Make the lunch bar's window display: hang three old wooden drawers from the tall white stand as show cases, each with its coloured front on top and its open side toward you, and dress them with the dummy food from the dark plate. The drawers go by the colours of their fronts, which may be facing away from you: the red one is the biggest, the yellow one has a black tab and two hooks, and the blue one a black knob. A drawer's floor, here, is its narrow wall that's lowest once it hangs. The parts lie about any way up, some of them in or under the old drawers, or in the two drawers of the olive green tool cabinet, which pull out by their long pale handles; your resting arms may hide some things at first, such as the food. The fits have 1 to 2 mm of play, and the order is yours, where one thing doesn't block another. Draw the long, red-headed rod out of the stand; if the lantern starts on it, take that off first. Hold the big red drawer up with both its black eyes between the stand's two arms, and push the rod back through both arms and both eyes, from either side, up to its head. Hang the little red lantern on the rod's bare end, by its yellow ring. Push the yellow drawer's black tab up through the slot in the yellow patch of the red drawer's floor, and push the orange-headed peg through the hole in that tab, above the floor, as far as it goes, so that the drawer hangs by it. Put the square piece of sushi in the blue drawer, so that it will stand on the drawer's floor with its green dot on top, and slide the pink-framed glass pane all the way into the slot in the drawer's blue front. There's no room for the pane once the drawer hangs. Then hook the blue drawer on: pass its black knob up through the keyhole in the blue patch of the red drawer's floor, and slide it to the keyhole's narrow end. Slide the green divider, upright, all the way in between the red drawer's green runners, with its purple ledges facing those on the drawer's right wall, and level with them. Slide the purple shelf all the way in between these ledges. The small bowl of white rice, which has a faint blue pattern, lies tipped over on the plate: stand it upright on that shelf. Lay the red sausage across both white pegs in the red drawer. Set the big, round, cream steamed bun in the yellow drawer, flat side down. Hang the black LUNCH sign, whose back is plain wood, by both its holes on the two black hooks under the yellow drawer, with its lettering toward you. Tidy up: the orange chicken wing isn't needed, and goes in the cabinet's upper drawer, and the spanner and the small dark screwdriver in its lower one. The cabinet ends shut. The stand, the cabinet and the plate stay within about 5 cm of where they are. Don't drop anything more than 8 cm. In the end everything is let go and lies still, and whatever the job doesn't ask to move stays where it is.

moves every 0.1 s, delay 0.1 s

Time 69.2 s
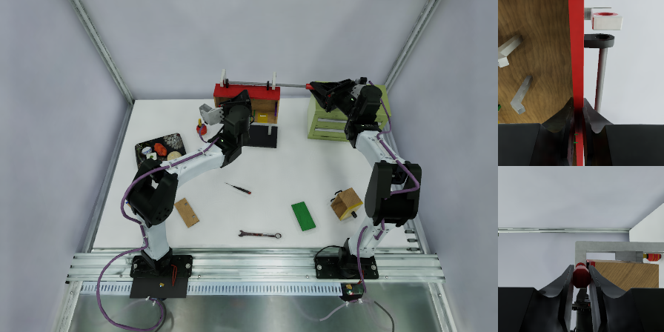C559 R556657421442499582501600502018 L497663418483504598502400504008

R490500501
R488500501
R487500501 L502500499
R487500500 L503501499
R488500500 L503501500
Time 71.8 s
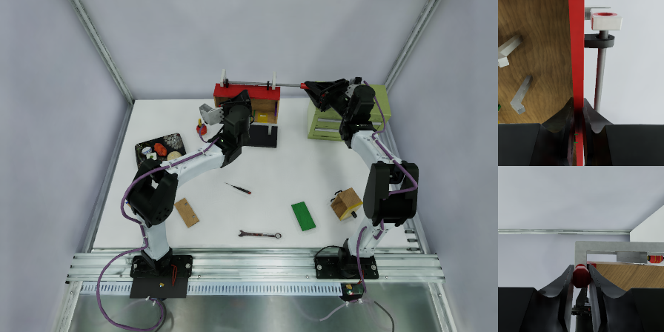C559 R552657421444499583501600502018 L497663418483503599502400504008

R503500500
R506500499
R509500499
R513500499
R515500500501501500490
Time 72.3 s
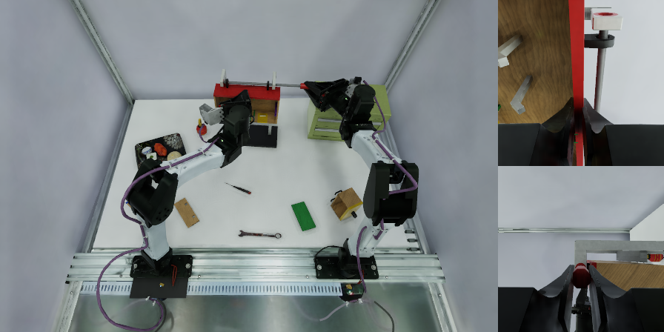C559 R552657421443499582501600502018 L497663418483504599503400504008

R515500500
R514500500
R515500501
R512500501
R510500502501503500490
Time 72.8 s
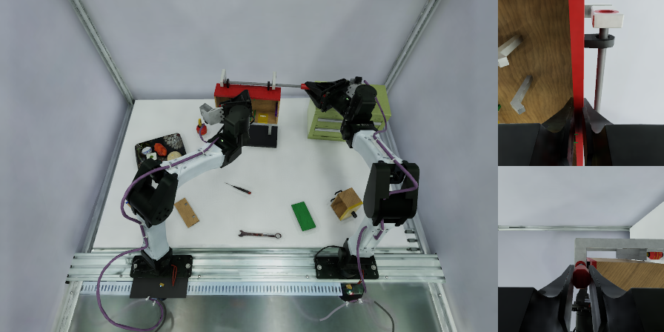C559 R552657421441499581501600502018 L497663418484504599503400504008

R509500502501503500490 L498500500
R508500502501503500490
R509500502501503500490
R511500503501504500490
R511500503501504500490
R511500503501504500490
R511500503501503500490
R510500502501503500490
R508500502
R507500502
R507500502
R506500502
R503500501
R502500501
R502500501
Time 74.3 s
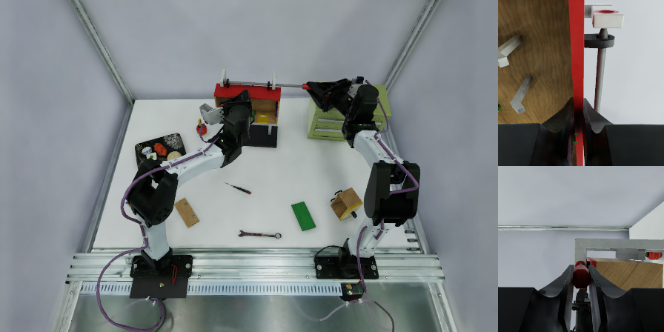C559 R553657421441499581501600503018 L497663418484504599503400504008

R501500501
hold
hold
hold
hold
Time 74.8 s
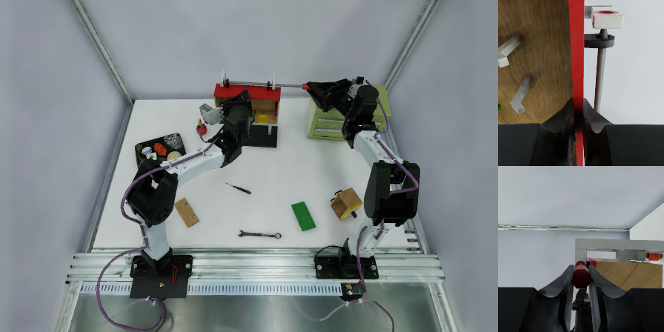C559 R553657421441498581501600503018 L497663418484504599503400504008

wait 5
R498500500
R496500500
R494500500
R494500500
R494500500
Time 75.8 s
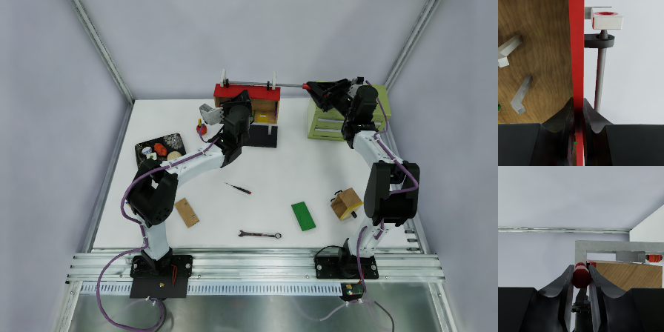C559 R553657421443498582501600503018 L497663418483504599503400504008

R493500499
R493500499
R494500498
R494500498
R494500498
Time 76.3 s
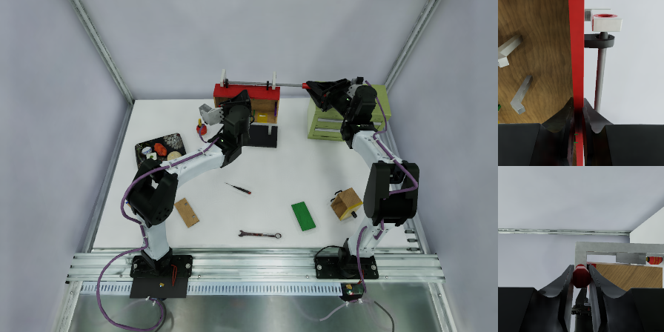C559 R553657422444498583501600504018 L497663418483504598502400504008

R494500498
R494500498
R495500498
R496500497
R497500497
R497500497
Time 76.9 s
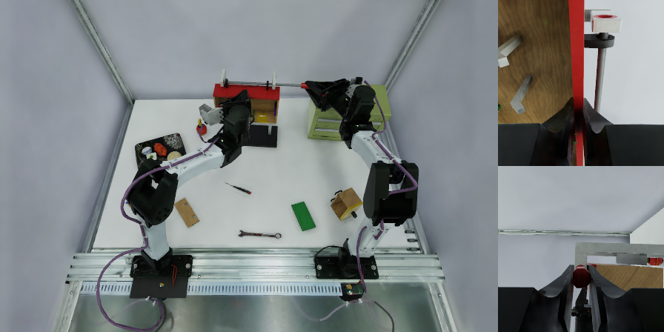C559 R552657422444498583501600503018 L496663418482504598503400504008

R498500497
R498500497
R498500497
R498500498
R498500498
R498500498
R499500498
R499500498
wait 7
R501500499
R503500498
R506500499
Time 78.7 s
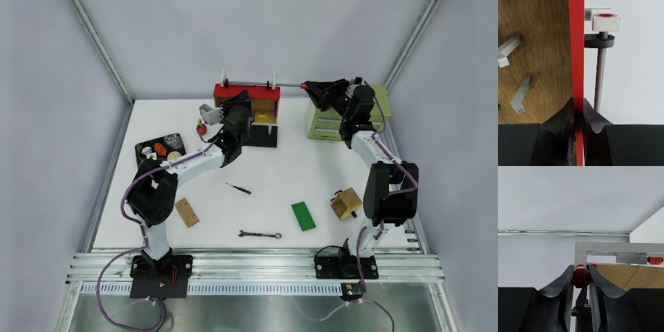C559 R552657422444498583501600503018 L497663418483504598503400504008

R509500499
R510500499
R512500500
R511500500
R512500501 L498500500
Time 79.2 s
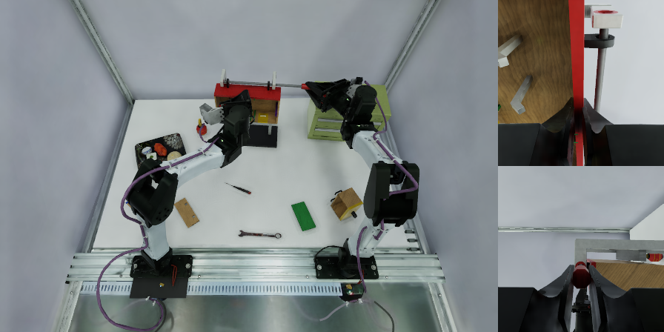C559 R553657421442498582501600503018 L497663418484504599502400504008

R511500502501503500490 L497500500
R509500503501503500490 L497501500
R508500503501503500490 L497500500
R507500503501503500490 L498500500
R506500503501503500490 L498501500
R505500503501503500490
R505500503501503500490
R505500503501503500490
R505500503501503500490
R506500504501503500490
R505500503501503500490
R505500503500503500490
R504500503
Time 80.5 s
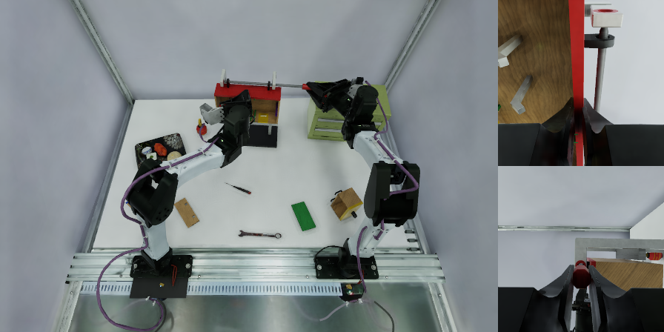C559 R553657420442498581501600503018 L497663418485503599502400504008

R504500503
R504500503
R504500503
R504500503
R503500503
R503500502
R503500502
R503500502
R503500502
R503500502
R502500501
R502500501 L498501501499498500494
R498500500
R495501500
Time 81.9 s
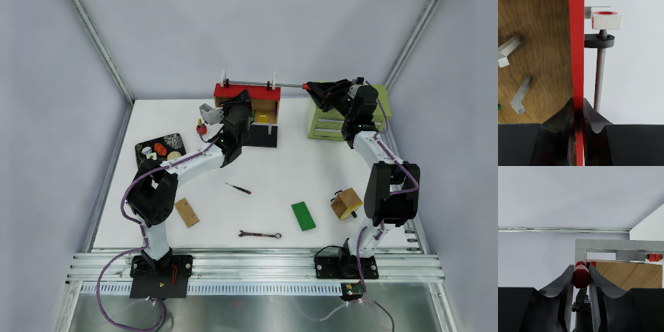C559 R554657421443498582501600503018 L497663418483504599503400504008

R495501500
R493501500
R491501499
R491501499 L502500501
R492501499 L502500501
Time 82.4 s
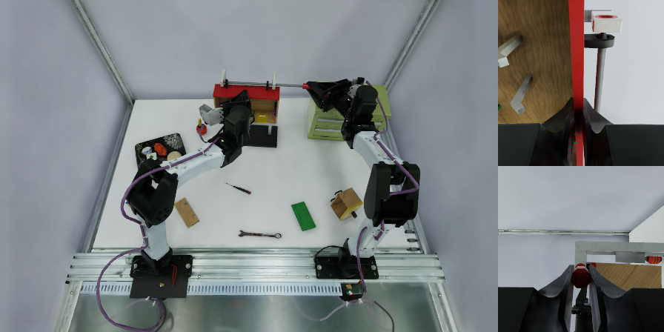C559 R554657421444499583501600503018 L496663418482504598502400505008

R493501499 L502500501
R493501499 L502500501
R492501498 L502500501
R494501499 L502500501
R494501498 L502500501
